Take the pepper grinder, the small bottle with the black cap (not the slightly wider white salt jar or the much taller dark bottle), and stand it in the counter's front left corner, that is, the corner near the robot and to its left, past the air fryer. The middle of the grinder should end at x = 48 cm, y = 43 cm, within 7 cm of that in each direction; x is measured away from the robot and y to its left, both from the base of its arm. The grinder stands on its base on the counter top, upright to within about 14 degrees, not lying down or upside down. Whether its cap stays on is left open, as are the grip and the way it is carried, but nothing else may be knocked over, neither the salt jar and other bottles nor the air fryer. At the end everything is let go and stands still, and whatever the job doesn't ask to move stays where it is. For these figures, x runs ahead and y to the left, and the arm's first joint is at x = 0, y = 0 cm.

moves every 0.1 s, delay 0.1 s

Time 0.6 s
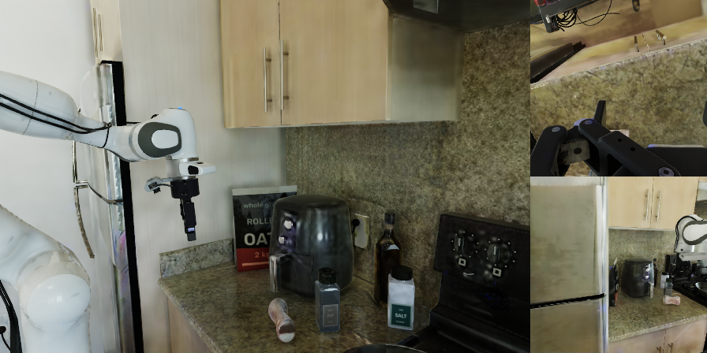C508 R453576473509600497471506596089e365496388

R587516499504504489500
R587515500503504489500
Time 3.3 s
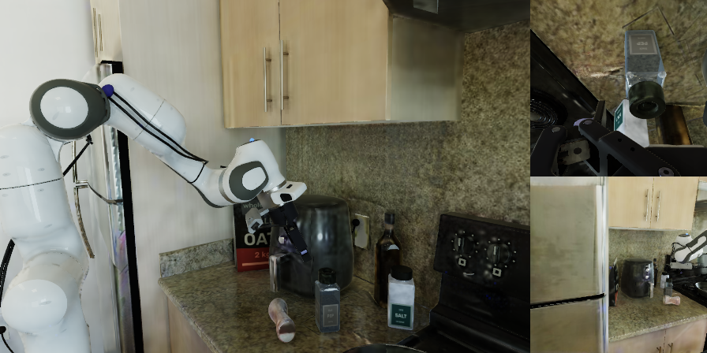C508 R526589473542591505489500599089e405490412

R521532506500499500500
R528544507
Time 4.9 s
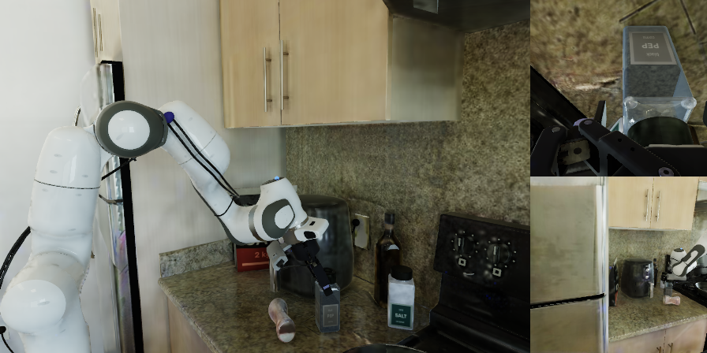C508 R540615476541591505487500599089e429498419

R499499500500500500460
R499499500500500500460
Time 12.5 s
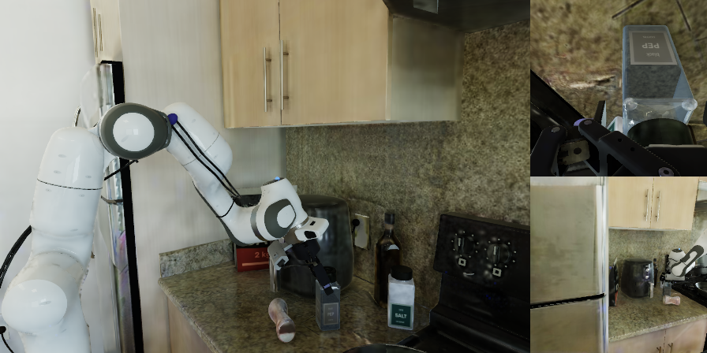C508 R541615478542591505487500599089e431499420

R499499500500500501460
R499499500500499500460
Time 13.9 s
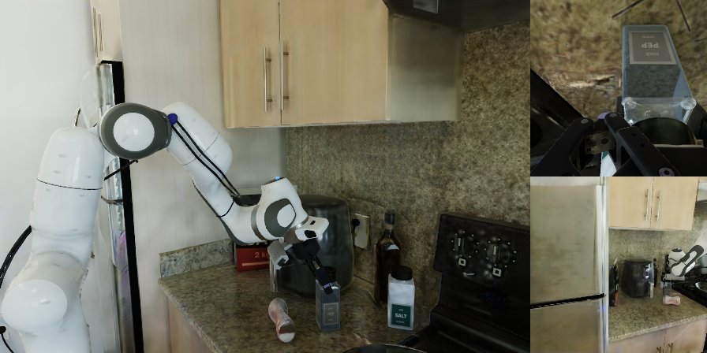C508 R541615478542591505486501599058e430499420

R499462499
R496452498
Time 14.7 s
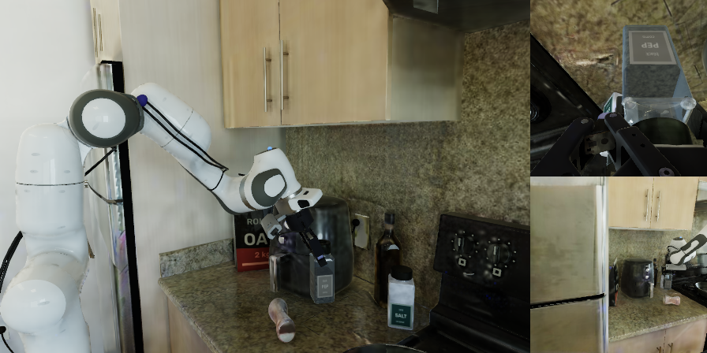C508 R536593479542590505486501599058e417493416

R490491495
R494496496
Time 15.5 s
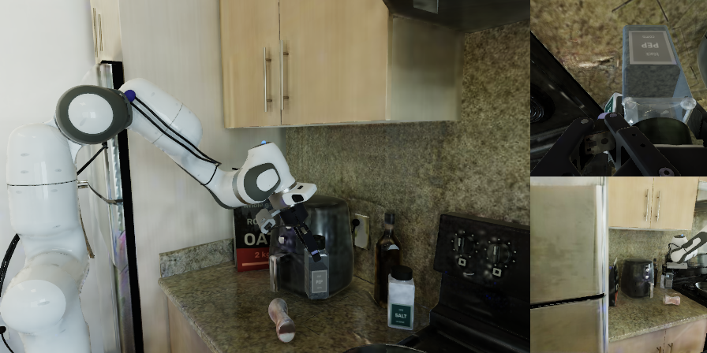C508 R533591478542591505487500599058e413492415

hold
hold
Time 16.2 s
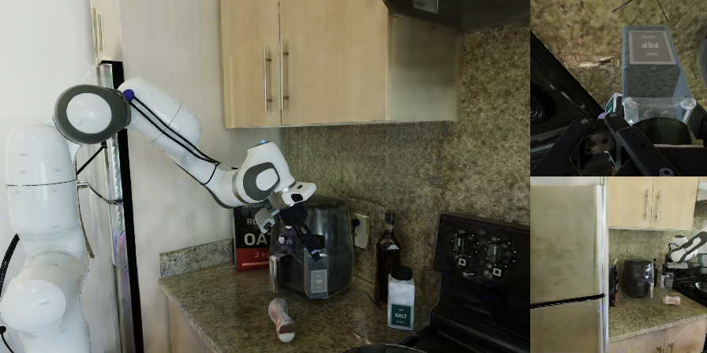C508 R532591478542591505486501599058e412491415

R443499510500487500490
R423496516501483499490
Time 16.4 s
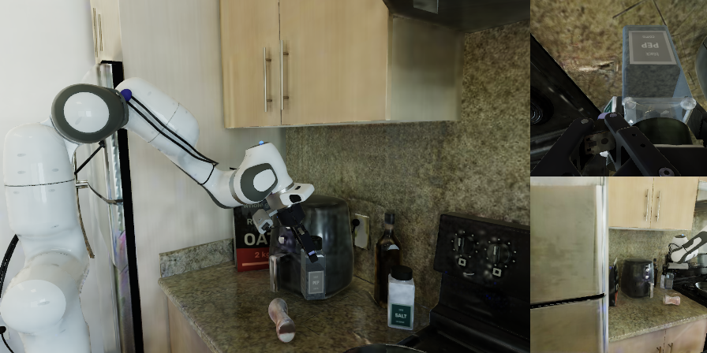C508 R527592479540591506482501598058e409491414

R412495523502480498490
R408495525502479498490
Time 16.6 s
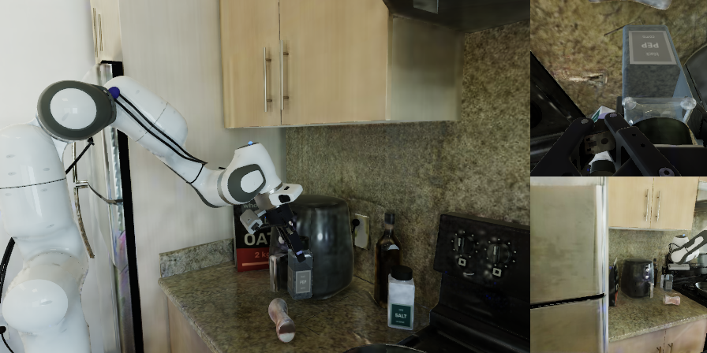C508 R515592483538592510472501596058e402489412

R410497530502479497490
R414499533502479497490
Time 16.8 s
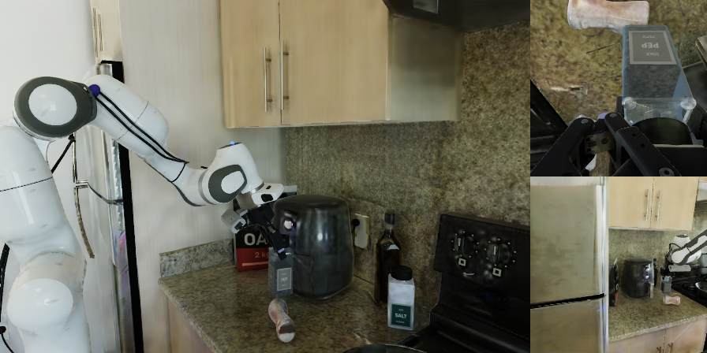C508 R501592487536592514462501592058e393489409

R419501540502479497490
R423503545502479497490
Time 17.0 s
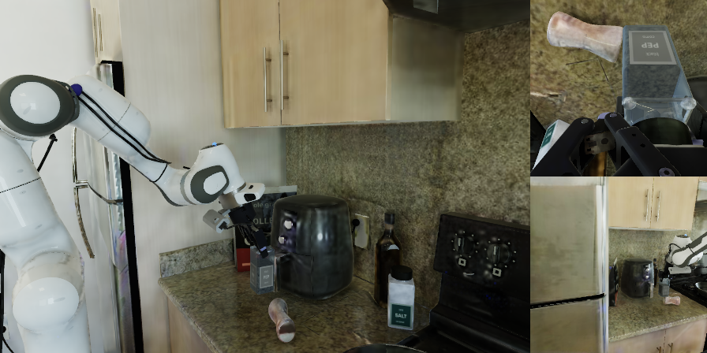C508 R488593493535592518452501588058e387489406

R428504552503479497490
R432505557503479498490
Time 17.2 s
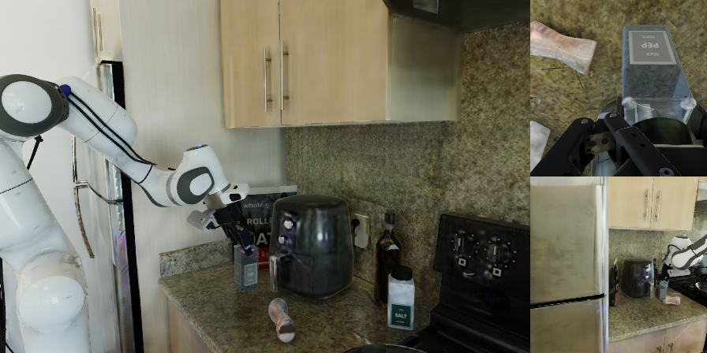C508 R476594500533592522443501582058e384489404

R437506563503479498490
R441507568503479498490
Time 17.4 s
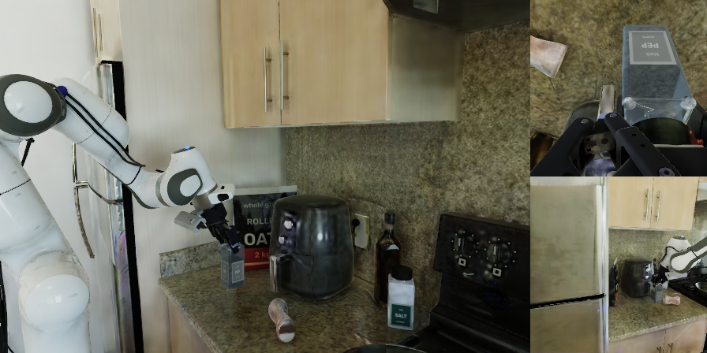C508 R465595507531592525434501575058e383489404

R445510573503479499490
R447512578503479500490
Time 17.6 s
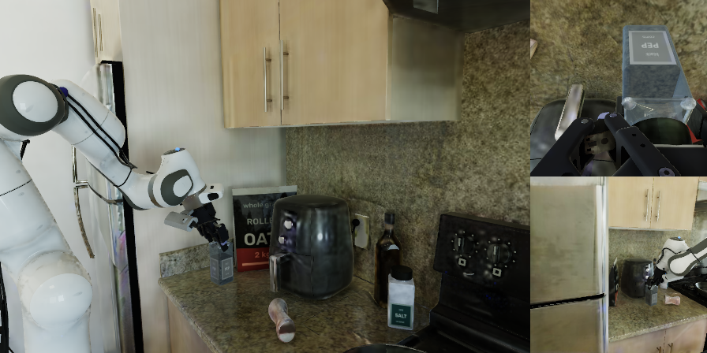C508 R456596516529591529427502568058e384489405

R449512583502479501490
R450513586502478501490
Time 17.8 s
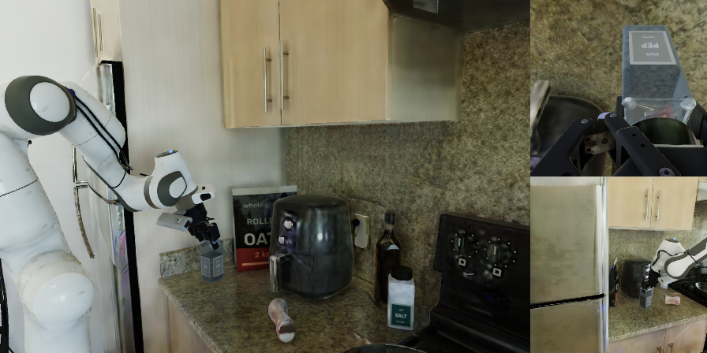C508 R447598525526591532420502560058e387489409

R450514588502482500490
R450515589503487501490
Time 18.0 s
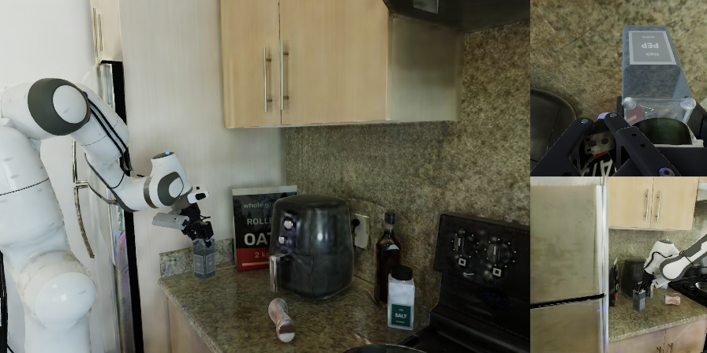C508 R439599535523591534414503551058e391489414

R454519582503493501490
R458522576503497502490
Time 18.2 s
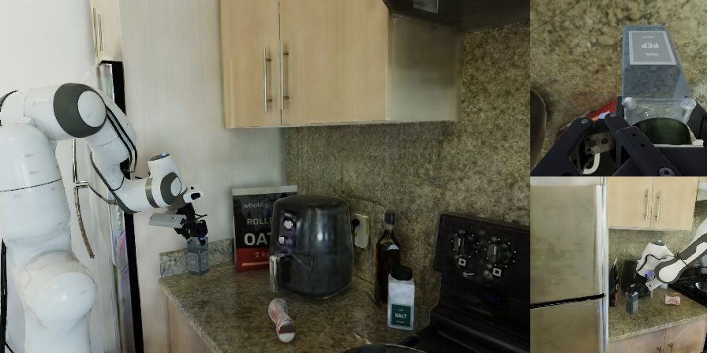C508 R432601545522591535411504546058e396491421

R468527561503500503490
R476531549502501503490
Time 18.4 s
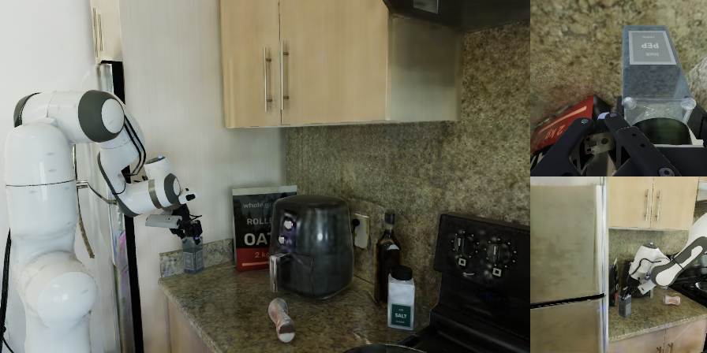C508 R426605553521591536410503544058e401492427

R486530535502502502490
R493528526
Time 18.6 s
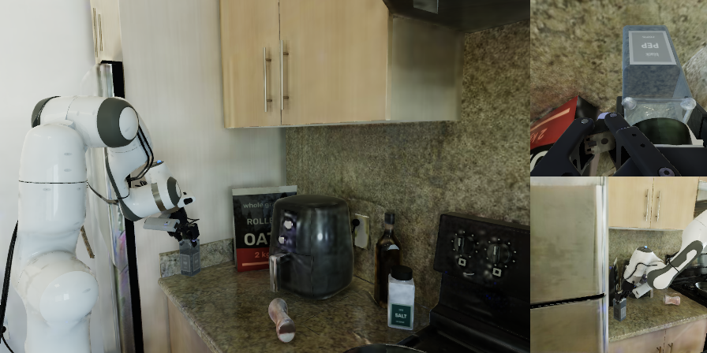C508 R423609557520591536410502544058e405495432

R497521520
R498516517
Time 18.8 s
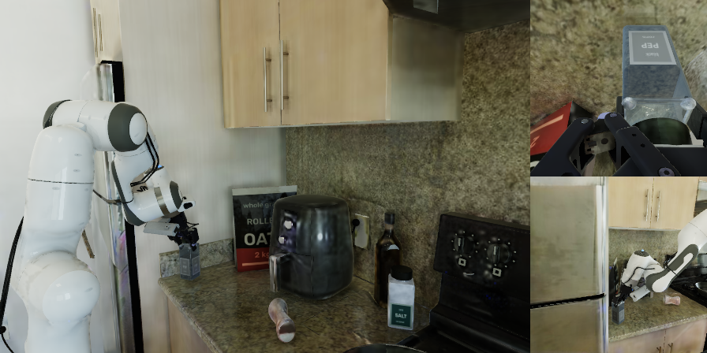C508 R423614558520592535411502545058e408496436

R497509516503501501490
R496506515504500501490
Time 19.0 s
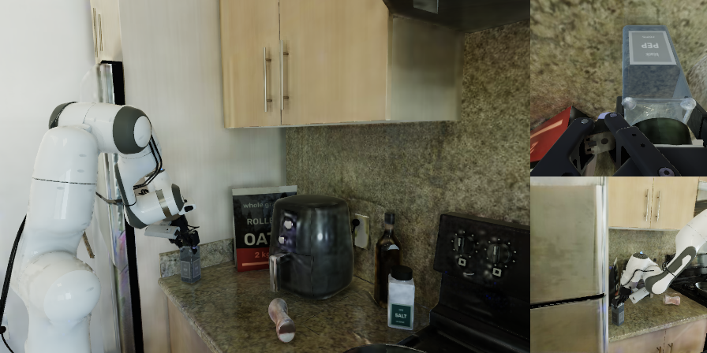C508 R423615559520592535411502545058e409497437

R495504513503500501490
R495504512503500501490
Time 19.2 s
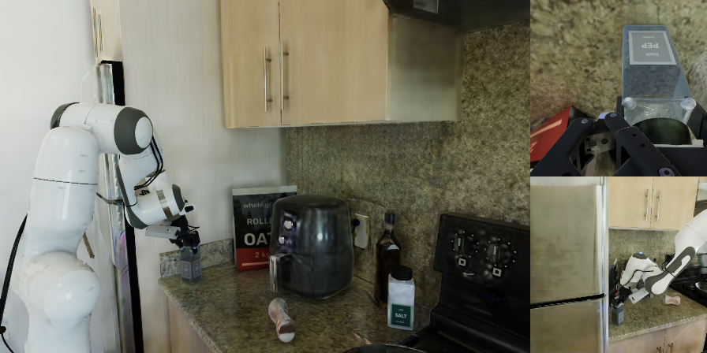C508 R424615559520592535411502545058e409497437

R495504512503500501490
R495504512503500501490
R495504512503500501490
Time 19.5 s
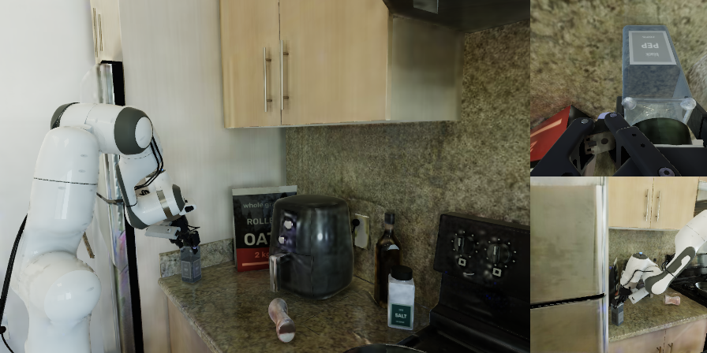C508 R423615560520591535411502545058e409497438

R495504510
R496504507
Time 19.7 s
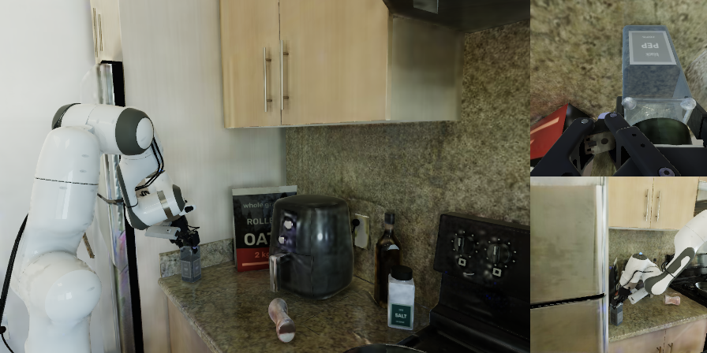C508 R423615561520591537411501545058e410498438

R498504504
R499503501
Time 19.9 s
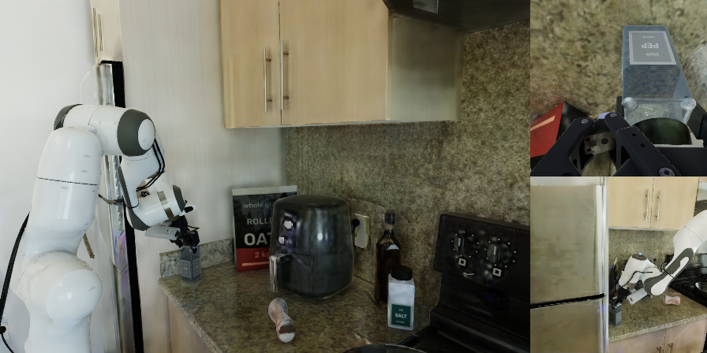C508 R422615562520591538411501545058e410498439

R499503499
R499503498
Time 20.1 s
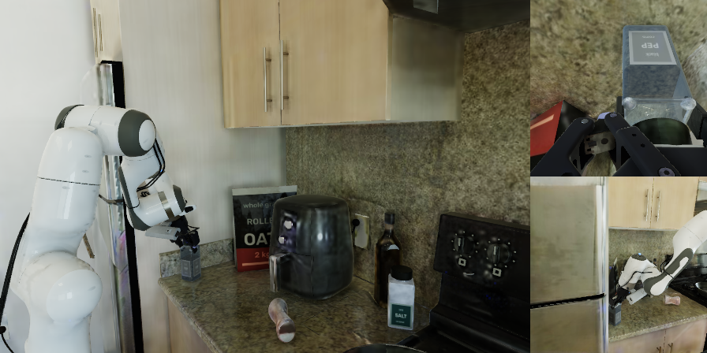C508 R422615563519591538411500545058e410498439

R499503498
R499503498
R499503498
R499503498
R499503498
R499503498
R499503498
R499503498500501500531
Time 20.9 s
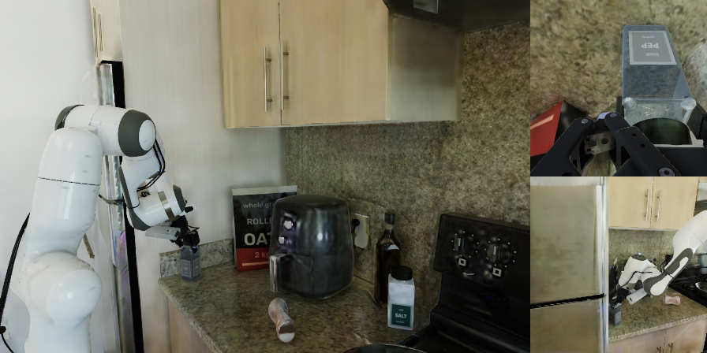C508 R422615563519591538411500545058e410498439

R499503498500501500531
R499503498500500500531
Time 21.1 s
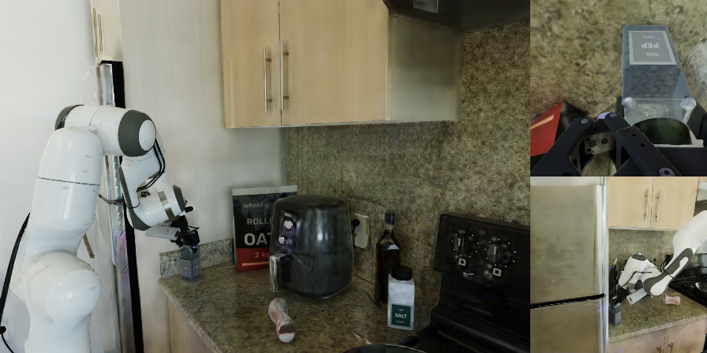C508 R422616562519591537411500546066e410499440

R500499499500500500523
R503493500501500499514
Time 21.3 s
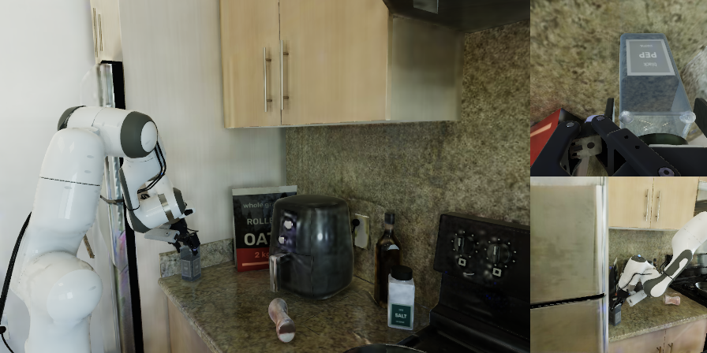C508 R421619562518591536411499546083e411499441

R504489501501500498505
R503489500
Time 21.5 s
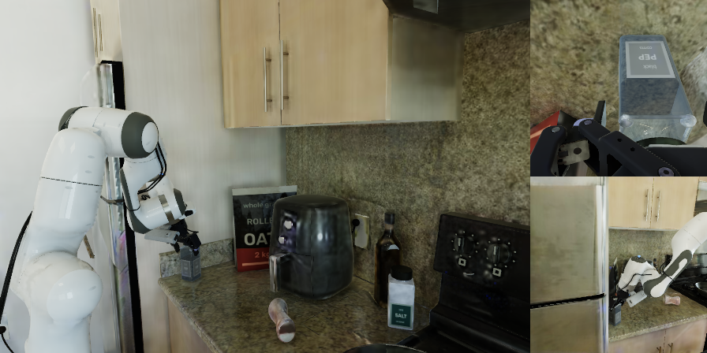C508 R421619562518591537411499546089e411499441

R503490500
R502493499
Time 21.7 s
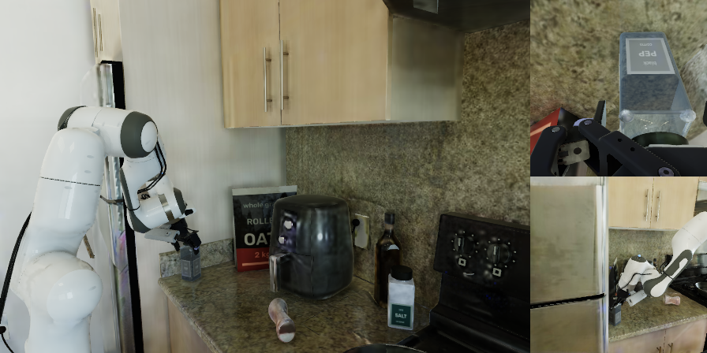C508 R422617563519591538411499546089e410499440

R502497498
R501501497
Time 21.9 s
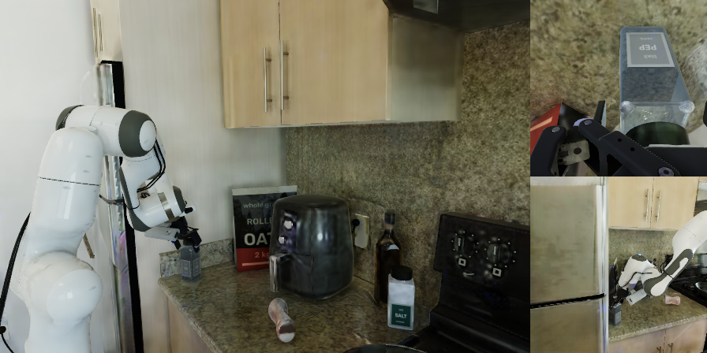C508 R422616563519590538411500546089e410499440

R501503497
R500503497
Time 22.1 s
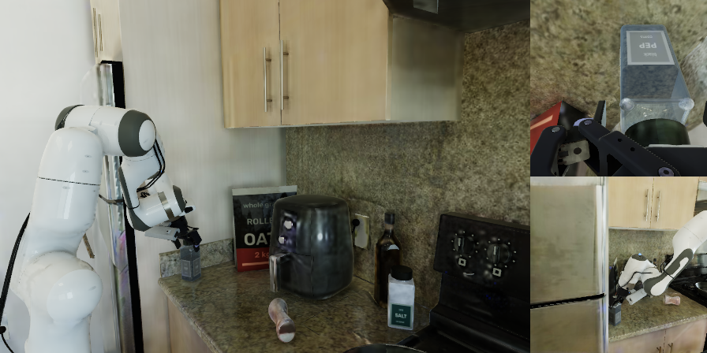C508 R422616563519590538411500546089e410498439

R498492493
R496481489
R492463482
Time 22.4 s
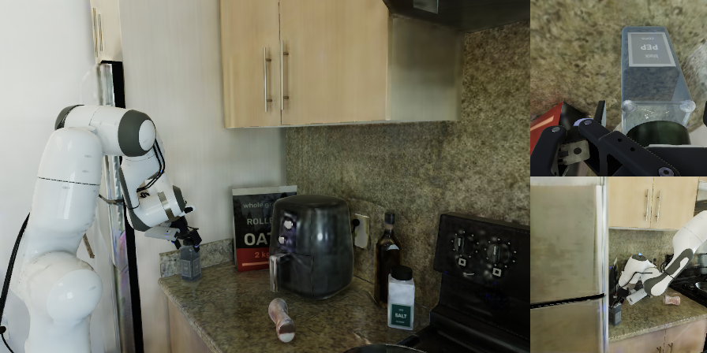C508 R422615562520590538411500546089e409498438

R488450476
R487441470
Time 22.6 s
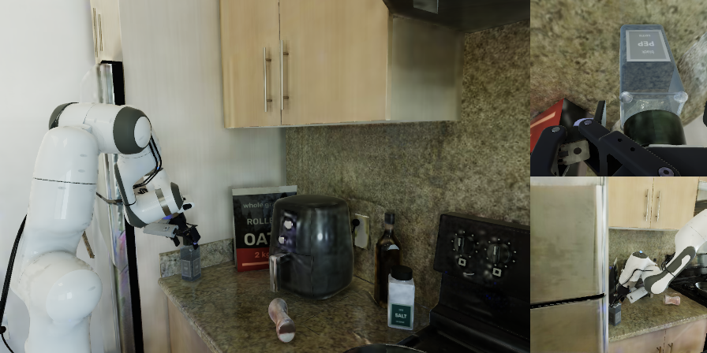C508 R420609561519590538411499546089e406495434

R488438467
R490448469
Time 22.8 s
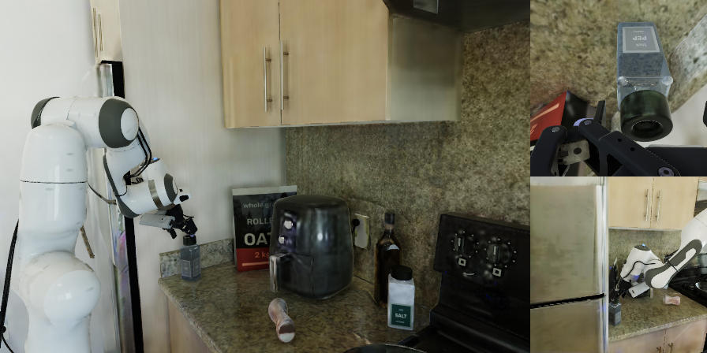C508 R418599558519591538411499546089e400492428

R492458472
R495476480
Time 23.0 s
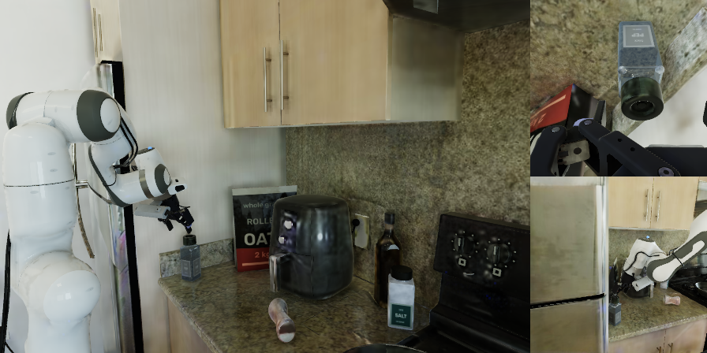C508 R417591554520590538411501546089e394491421

R497490488
R497500494
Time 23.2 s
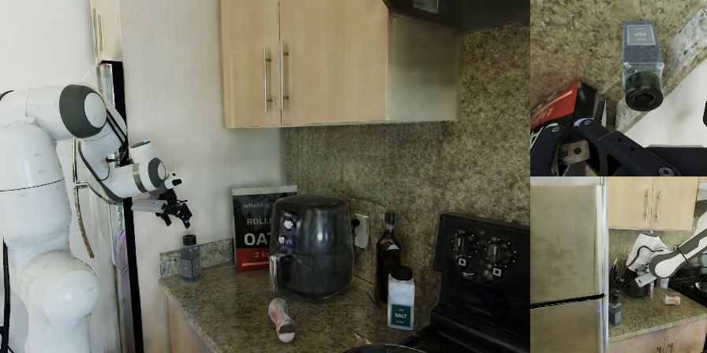C508 R417588552522590538412502547089e391490418

R496504497499498503500
R496504499499498503500
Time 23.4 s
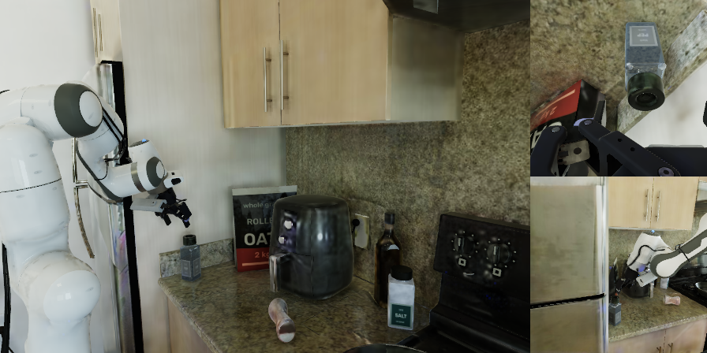C508 R417589551522590538412502547089e391490417

R497502500499498502500
R498500501
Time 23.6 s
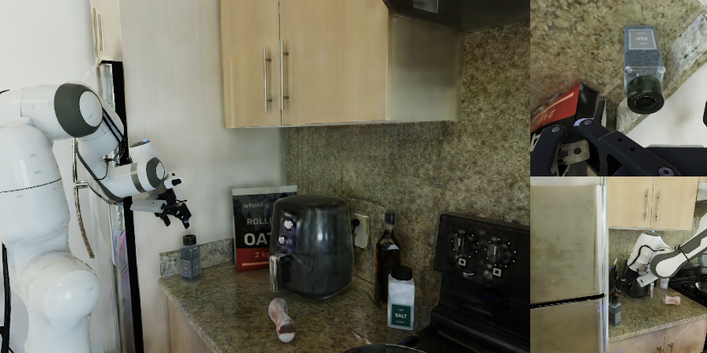C508 R417589551520590537411501546089e391490417

R498500501
hold
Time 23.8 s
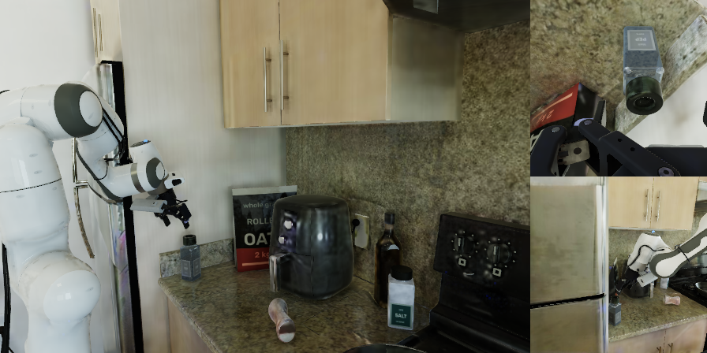C508 R417589551520591537411501545089e391490417

hold
hold
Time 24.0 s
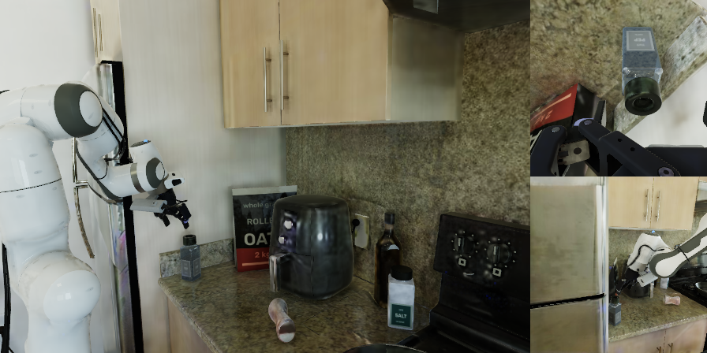C508 R416589551519591537411501545089e391490417

hold
hold
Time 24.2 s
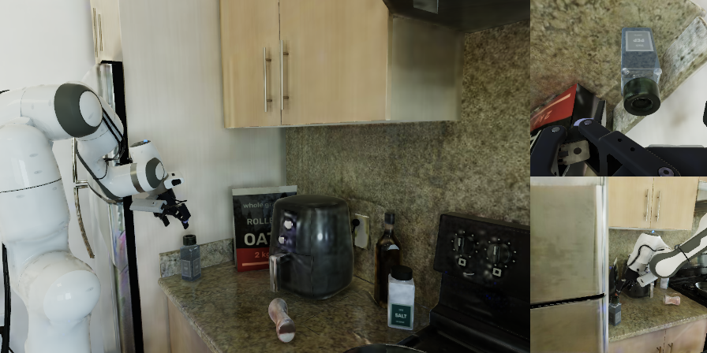C508 R416589551519591537411501545089e391490417

R502499501
hold
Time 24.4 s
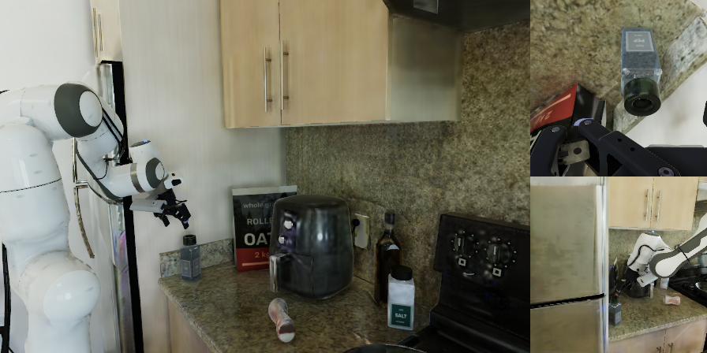C508 R416589551520591537411501545089e391490417

hold
hold
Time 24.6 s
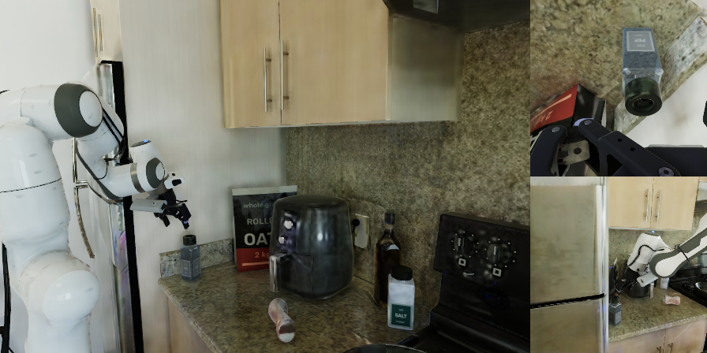C508 R416589551520591537411501545089e391490417

hold
hold
hold
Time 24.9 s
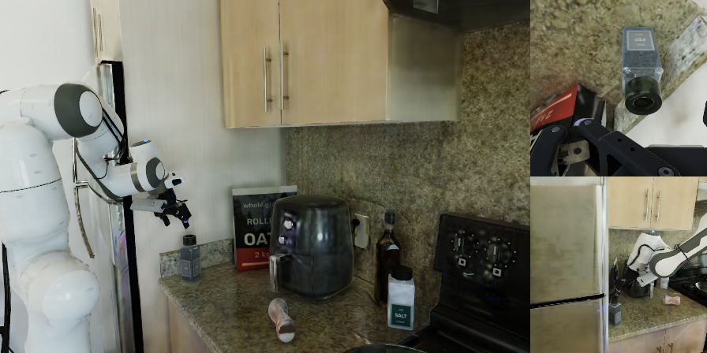C508 R416589551520591537411501545089e391490417

hold
hold
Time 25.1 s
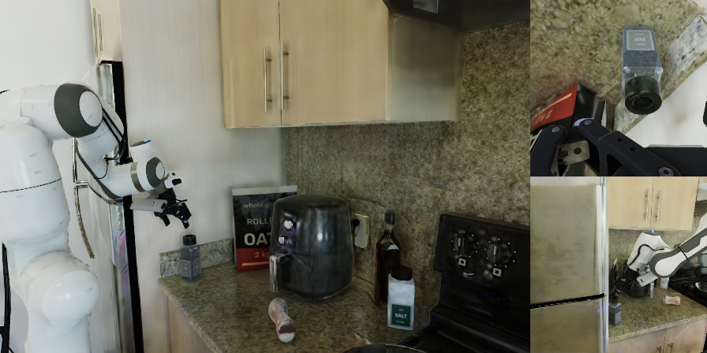C508 R416589551520591537411501545089e391490417

hold
hold
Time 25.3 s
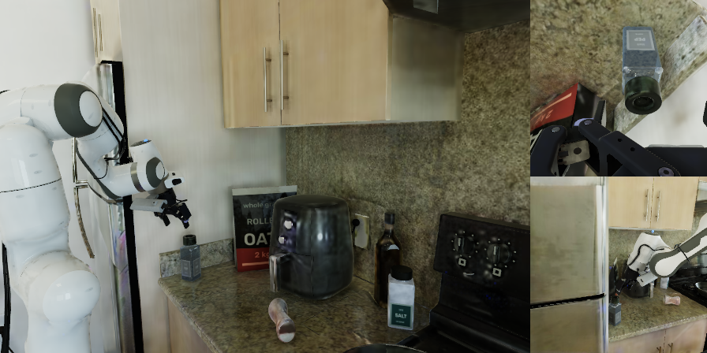C508 R416589551520591537411501545089e391490417

hold
hold
